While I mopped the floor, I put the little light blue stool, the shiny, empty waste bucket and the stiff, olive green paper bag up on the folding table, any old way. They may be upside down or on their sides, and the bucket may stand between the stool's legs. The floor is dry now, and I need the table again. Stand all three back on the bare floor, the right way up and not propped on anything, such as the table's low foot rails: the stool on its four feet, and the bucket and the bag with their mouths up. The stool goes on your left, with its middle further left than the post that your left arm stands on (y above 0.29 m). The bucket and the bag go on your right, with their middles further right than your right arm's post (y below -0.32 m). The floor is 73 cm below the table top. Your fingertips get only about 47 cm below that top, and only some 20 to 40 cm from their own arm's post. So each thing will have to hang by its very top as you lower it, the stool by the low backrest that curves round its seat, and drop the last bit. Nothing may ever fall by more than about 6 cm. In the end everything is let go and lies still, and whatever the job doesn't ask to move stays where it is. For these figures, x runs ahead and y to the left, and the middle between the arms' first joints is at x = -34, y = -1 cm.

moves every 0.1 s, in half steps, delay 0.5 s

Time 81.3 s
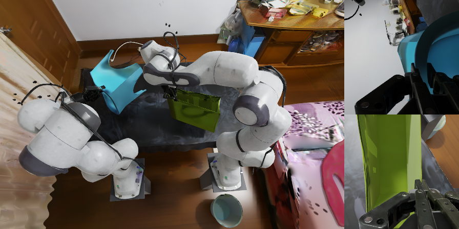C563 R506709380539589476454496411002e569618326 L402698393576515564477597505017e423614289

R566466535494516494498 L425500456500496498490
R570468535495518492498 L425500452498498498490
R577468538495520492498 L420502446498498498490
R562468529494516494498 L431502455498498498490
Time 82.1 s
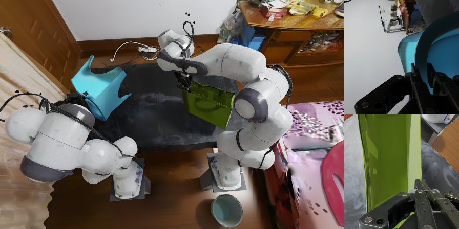C563 R527707393541585468439499420002e573618329 L382696381568518571476597499017e422614287

R569470521494520494498e513504511 L432498447496500500490
R573470519494522494498 L430498443496500500490
R583468518493524491498 L424498436494498500490
R567468515494520494498 L436498447
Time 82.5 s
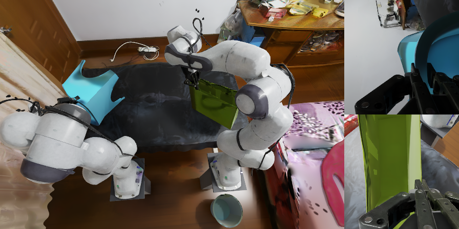C563 R537707398542583463433501426002e576619332 L373695373565520574476597495017e421614286

R571470513492520493498 L436498443494498500490
R575472511492522493498 L436496439494500502490
R585470510493526491498 L431494431492500501490
R570470507492522493498 L440496442
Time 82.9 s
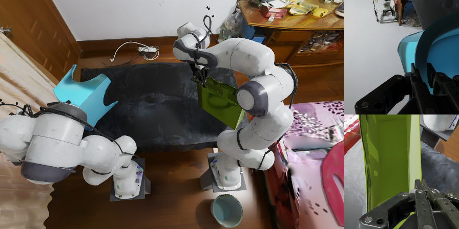C563 R549707402540581457425502433002e578619334 L364693365561523576476597491017e419614286

R572470505492522493498 L438494439494500502490
R574472501492524493498 L438494437494500502490
R584472500492526493498 L435492429492498501490
R570470499494522496498 L444494440494500500490
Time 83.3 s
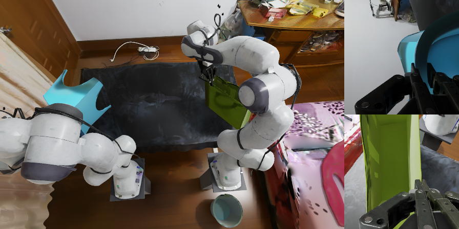C563 R560707404539579452419504441002e581620335 L356692357558526577476596486017e418615287

R572470497492522495498 L445494434494500500490
R575470493492524495498 L447492432492500501490
R585472490492526493498e514502503 L443490424490500501490
R569472491494522496498e510502501 L450494436492500501490
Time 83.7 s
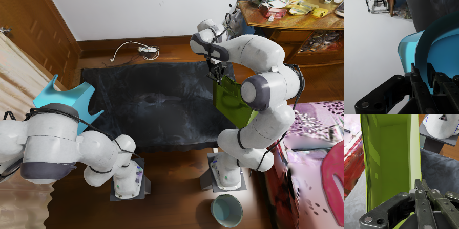C563 R572708405536576446413506451002e585621337 L348689348554529579475595482017e416615287

R573472489494522496498 L453492432492500501490
R571472485494522496498 L453492428490498501490
R580472482494526494498 L452490420490498501490
R565470483494522496498 L459492433490500501490
